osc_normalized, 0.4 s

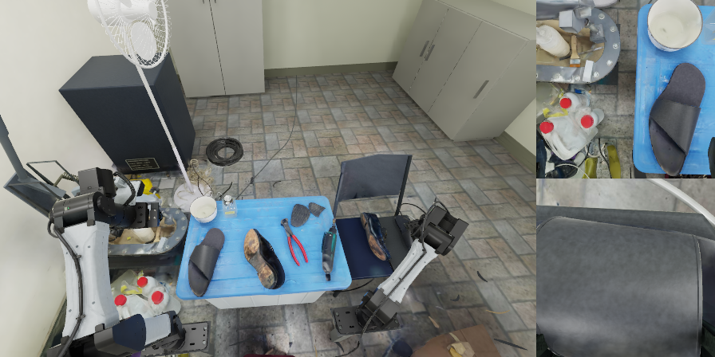R 335 -727 48, 25 -24 -94, -96 -18 -21, 79. L 271 359 508, 47 1 -88, 2 -100 -1, 98. Camera -110 9 1090, 65 -4 -76, -9 -100 -2

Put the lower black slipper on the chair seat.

[-0.007, 0.000, -0.021, 0.006, 0.007, 0.000, -0.45, 0.000, 0.000, 0.000, 0.000, 0.000, 0.000, -1.00]
